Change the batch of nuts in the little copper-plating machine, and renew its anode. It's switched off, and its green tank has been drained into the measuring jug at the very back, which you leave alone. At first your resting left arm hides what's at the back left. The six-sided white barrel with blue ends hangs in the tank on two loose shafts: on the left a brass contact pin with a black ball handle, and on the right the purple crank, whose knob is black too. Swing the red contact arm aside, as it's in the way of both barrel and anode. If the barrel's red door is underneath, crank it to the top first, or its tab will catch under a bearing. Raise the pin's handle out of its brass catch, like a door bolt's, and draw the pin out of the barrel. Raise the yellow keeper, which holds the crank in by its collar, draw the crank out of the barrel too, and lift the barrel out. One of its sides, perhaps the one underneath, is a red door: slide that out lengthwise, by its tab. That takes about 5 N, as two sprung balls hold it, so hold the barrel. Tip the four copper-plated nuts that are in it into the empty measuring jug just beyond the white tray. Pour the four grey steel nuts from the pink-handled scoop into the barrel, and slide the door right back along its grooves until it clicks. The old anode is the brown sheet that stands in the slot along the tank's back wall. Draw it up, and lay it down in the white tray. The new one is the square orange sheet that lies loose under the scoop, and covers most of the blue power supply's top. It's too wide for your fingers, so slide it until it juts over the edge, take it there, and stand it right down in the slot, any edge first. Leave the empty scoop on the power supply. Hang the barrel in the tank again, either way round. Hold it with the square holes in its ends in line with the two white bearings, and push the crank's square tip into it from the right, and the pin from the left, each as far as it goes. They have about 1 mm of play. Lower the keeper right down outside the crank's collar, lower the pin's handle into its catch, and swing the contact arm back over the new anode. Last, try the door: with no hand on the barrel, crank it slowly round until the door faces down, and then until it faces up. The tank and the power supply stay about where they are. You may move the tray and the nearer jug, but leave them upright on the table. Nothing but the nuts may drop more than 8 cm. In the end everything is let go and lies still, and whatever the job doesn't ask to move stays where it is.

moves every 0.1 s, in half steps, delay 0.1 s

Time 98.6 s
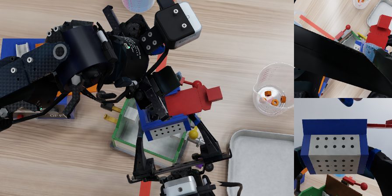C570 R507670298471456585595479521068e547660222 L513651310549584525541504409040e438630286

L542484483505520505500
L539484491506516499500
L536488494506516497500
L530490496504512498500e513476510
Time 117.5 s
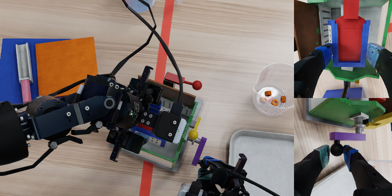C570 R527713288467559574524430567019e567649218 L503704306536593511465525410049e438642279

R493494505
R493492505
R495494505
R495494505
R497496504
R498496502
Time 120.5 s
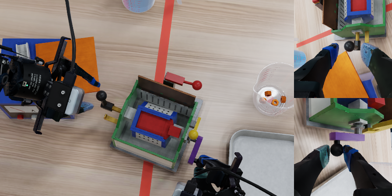C570 R525712288467558574524429566019e566650218 L478694316575566505469543415033e420633273

R492496503 L499506508499504494500e519522504
R494496503 L501506508497502492500
R494496503 L498514502495504495500
R494496503 L500510504
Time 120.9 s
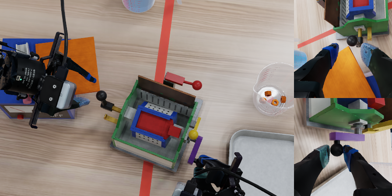C570 R525712288467558574524429566019e566650218 L476695318578563503469543415033e422635274

R494496503 L506502501
R494496503 L508498501
R494496503 L506500499
R494496503 L506500499
R494496503 L506500499
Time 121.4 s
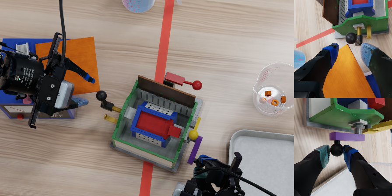C570 R525712288467558574524429566019e566650218 L477696318578562503469543415033e424636274

R494496503 L506500499
R494496503
R494496503
R498496502
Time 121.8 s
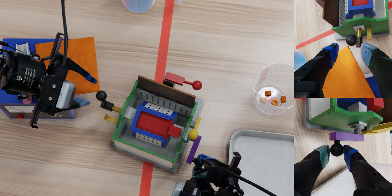C570 R524712289466558574525429566019e566650218 L477696318578562502468543415033e424636275

hold
hold
R500498502500500500516
R500498502500500500516
R506504497498500498510
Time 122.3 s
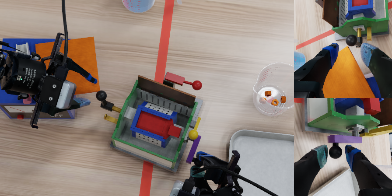C570 R523711290465556575525429565033e566650219 L477696318578562502468543415033e424636275

R505508493
R505510493
R507508493
R507508495
R519490474
R529474454
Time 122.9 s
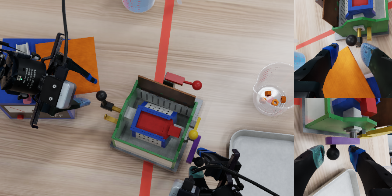C570 R523709289464556575525429566035e568648218 L477696318578562502468543416033e424636275

R525440475494502499500
R519414506490502497500
R496396533488498499495
R483404540484496500495
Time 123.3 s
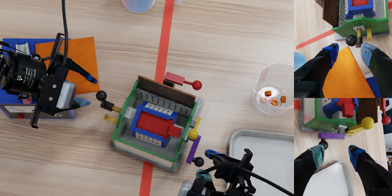C570 R525694287464562569526435572033e574642217 L477696318578562502468543416033e424636275

R488438532494496501500
R500474518
R510504501
R508506499
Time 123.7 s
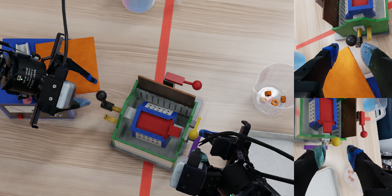C570 R522685292461562568525436573030e576640220 L477696318578562502468543416033e424636275

R508508497
R508508497
R508506499
R506504499
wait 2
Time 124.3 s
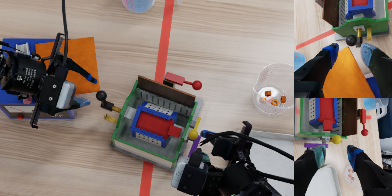C570 R523685292462563568525437573030e576641220 L477696318578562502468543416033e424636275

hold
R495512509500502498500
R490524517
R483528522500502500500
R481526524
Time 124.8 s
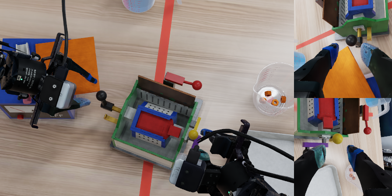C570 R522690294465564568525436573030e574643221 L477696318578562502468543416033e424636275

R484512516500500500488
R491502505500500500488
R494496501502500502493
R494498501
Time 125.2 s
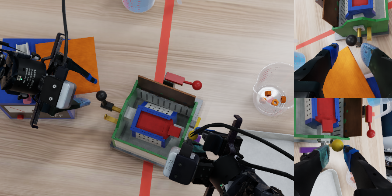C570 R521692296465565568525437573019e571646222 L477696318578562502468543416033e424636275

R494498501
R494498501
R496500498
R490510485510498497500
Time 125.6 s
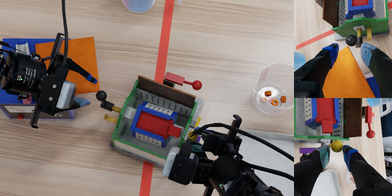C570 R521692296465564568525436573018e571646221 L477696318578562502468543416033e424636275

R484518472521498493500
R481534458519498492500
R483540458517500492500
R486540465519500492500
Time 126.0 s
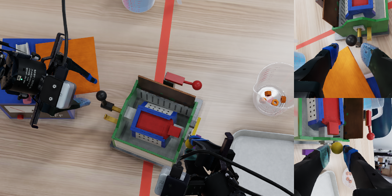C570 R519696292469553579520422560018e569648218 L477696318578562502468543416033e424636275

R486542469519500492500
R491530479509500495500
R494528483508500497500
R495524491516500496500
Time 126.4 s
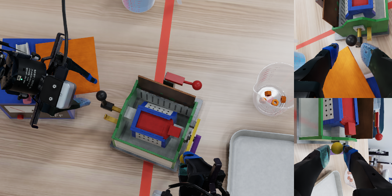C570 R517701288472544585516415550018e565650216 L477696318578562502468543416033e424636275

R494532485511498495500
R495522489506498497500
R497518492506500497500
R498516496508500497500
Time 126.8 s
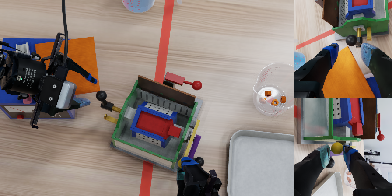C570 R517706286473539588513411543018e561652215 L477696318578562502468543416033e424636275

R498518496507500495500
R498516498507500495500
R498520496506500497500
R498522496504498498500
